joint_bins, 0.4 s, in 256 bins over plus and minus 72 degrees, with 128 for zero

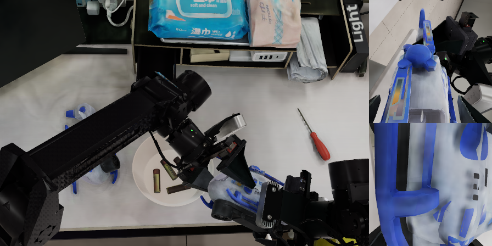R joints 3 54 34 -52 -36 -66, 174 -191 102, 19 60 -77, 96 -26 3, 67. L joints -45 132 114 -65 66 -16, 222 -132 148, -62 -69 -38, -13 -39 91, 87. Camera -5 -2 849, 45 -6 -89, -4 -100 5

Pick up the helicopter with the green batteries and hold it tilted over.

128 128 128 128 128 128 77 127 127 126 132 128 126 243
